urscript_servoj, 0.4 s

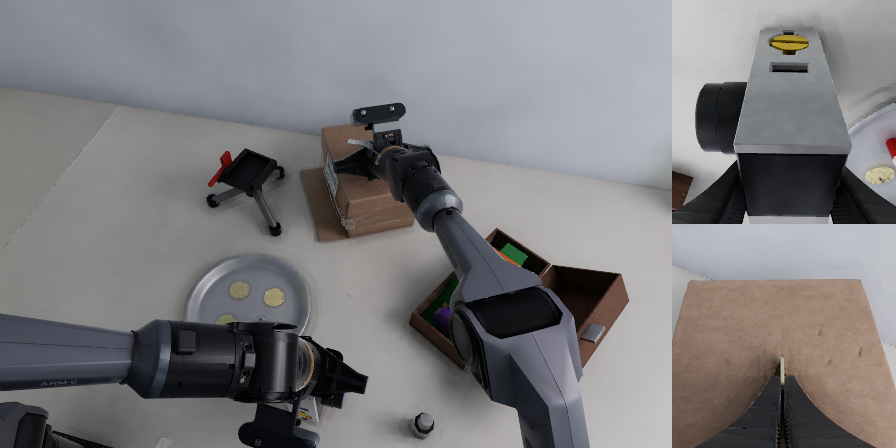R joints 21 144 -124 -1 21 2, 594 23 115, 72 38 -59, 47 -88 0, 1. L joints -67 97 -60 20 50 105, 193 20 104, 34 -3 -94, 4 100 -2, 42. Camera 1 -67 688, 58 15 -80, 25 -97 0
servoj([0.3730, 2.5098, -2.1561, -0.0226, 0.3679, 0.0353]) # right
rq_move(253) # right
servoj([-1.1722, 1.6882, -1.0529, 0.3533, 0.8748, 1.8287]) # left
rq_move(148) # left

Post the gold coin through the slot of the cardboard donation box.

servoj([0.3729, 2.5146, -2.1640, -0.0185, 0.3678, 0.0353]) # right
rq_move(219) # right
servoj([-1.1756, 1.6927, -1.0457, 0.3521, 0.8881, 1.8399]) # left
rq_move(255) # left
